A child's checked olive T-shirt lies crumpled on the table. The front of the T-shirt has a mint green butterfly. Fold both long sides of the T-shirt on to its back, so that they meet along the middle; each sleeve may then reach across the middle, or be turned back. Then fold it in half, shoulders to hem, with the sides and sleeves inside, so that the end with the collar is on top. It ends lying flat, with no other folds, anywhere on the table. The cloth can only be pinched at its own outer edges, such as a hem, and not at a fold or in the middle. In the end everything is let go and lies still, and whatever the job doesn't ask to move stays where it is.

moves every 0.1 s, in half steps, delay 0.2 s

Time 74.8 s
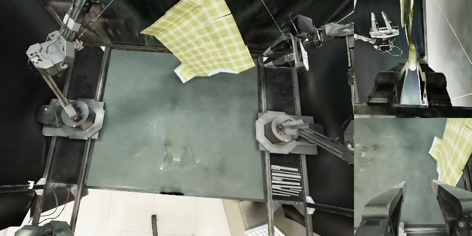C574 R573646343426568504506501600035 L511604379598521501501492600011

hold
hold
hold
hold
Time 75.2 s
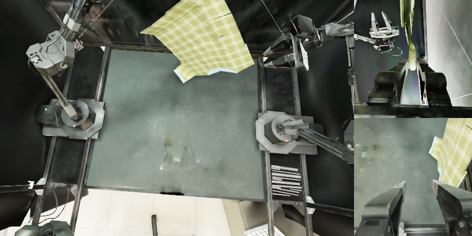C574 R573646343426568504506501600035 L511604379598522501501492600011

hold
hold
hold
hold
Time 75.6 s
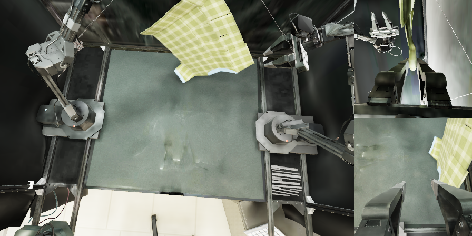C574 R573646343426568504506501600035 L510604379598521501501492600011

hold
hold
hold
hold
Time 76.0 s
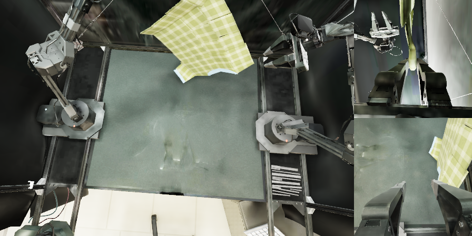C574 R573646343426568504506501600035 L510604379598521501501492600011

hold
hold
hold
hold
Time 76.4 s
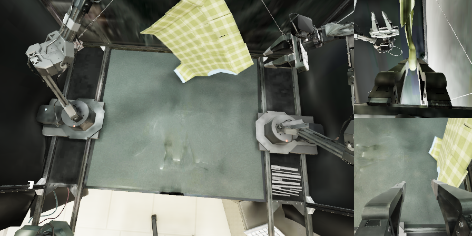C574 R573646343426568504506501600035 L510604379598521501501492600011

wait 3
L500496496
L500494498
L499488490
L499482484
L500482468500502504490
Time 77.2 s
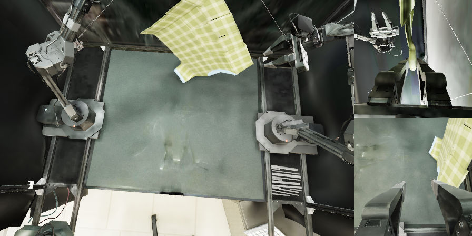C574 R573646343426568504506501600035 L510603379598522501501492600011

L499484458500502506490
L500498440503504512490
L498512430503504518490
L493526410503506524490
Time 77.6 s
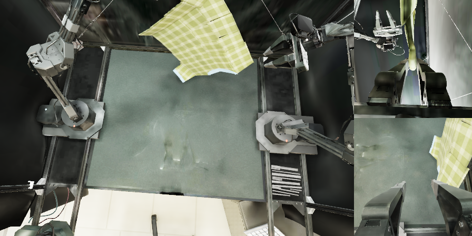C574 R573646343426568504506501600035 L510602373597526500502493600011

L492544402502506526490
L494566394502508528490
L493578390504508530490
L493584384504508528490
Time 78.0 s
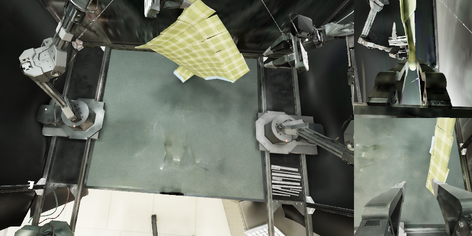C574 R573646343426568504506501600035 L508608355592539496507493599011

L495590384504506528490
L495596386503506524490
L495602388505506522490
L497606390505508518490
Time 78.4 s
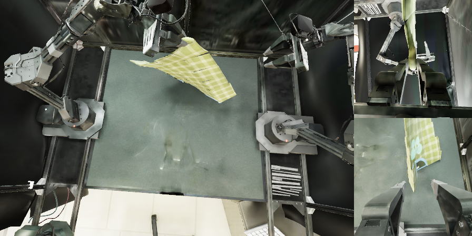C574 R573646343426568504506501600035 L507622333584553492513493599011

L497608392505508516490
L498612396505508510490
L498614398504508508490
L498620400504510506490
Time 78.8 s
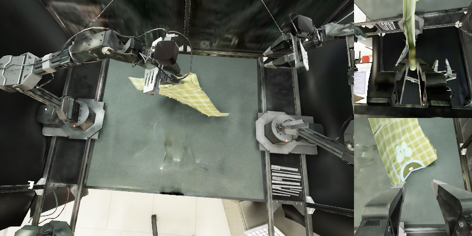C574 R573646343426568504506501600035 L505640313579561489519494598011

L498622406504510504490
L499624410504510504490
L499624410504510504490
L499630412506510508490
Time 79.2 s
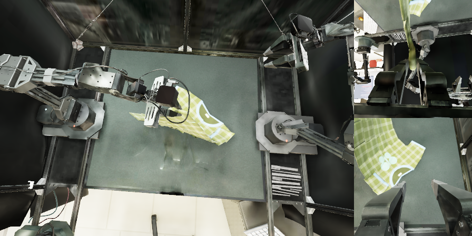C574 R573646343426568504506501600035 L504660295576563484525494597011

L503642414507512510490
L501648416509514511490
L501648420509516511490
L499648422511518513490
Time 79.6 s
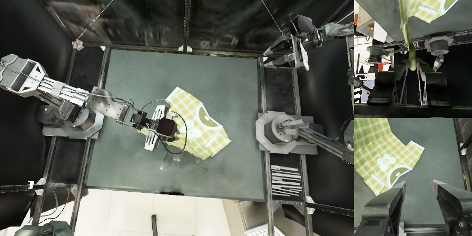C574 R573646343426568504506501600035 L503681279573565480531495595011

L498648426509518517490
L496644430511518521490
L496640434511518523490
L496628440511518523490
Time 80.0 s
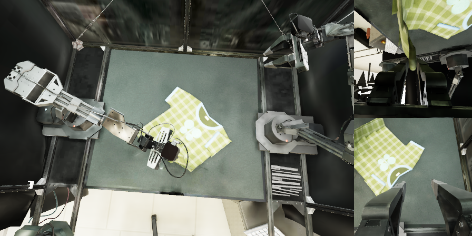C574 R573646343426568504506501600035 L502704266565572476540495591011

L501612446511518523490
L503588458509514521490
L504574468507510520490
L497564480509506517490
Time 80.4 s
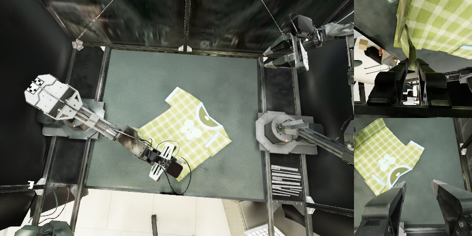C574 R573646343426568504506501600035 L501722256552581473550496586011

L490562493511506517490
L484562501511506515490
L483560509511506513490
L483558511511504513490
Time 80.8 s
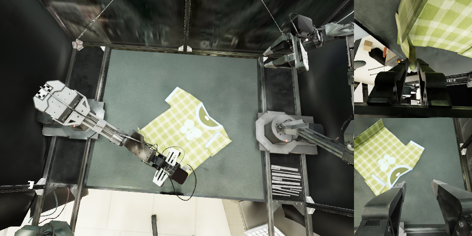C574 R573646343426568504506501600035 L503723252550582471552499586011

L485556513513504511490
L483558513513504511490
L483558513513504511490
L483558513511502511490
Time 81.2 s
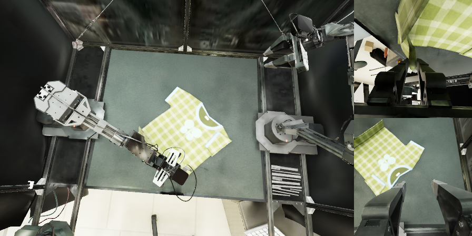C574 R573646343426568504506501600035 L503723252549582471552499585011

L483558513511502511490
L483558513511502511490
L483558513511504511490
L483558513511504511490
